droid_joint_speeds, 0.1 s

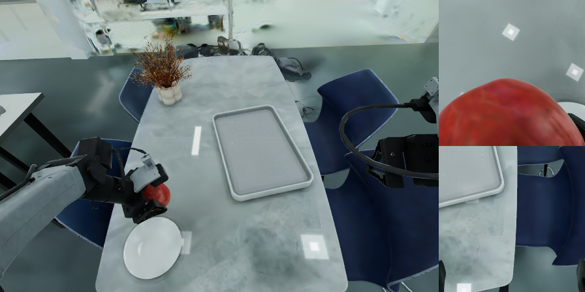R joints -12 76 98 -84 -6 -11, 274 -270 319, 48 1 -88, 1 -100 -1, 98. L joints 13 92 60 -47 32 67, 320 214 101, 28 -48 -83, -84 -54 3, 81. Camera 71 7 616, 64 7 -77, 4 -100 -5

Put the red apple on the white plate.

[0.00, 0.00, 0.00, 0.00, 0.00, 0.00, 0.00, 0.26, -0.41, -0.43, -0.18, 0.06, 0.39, 0.24]
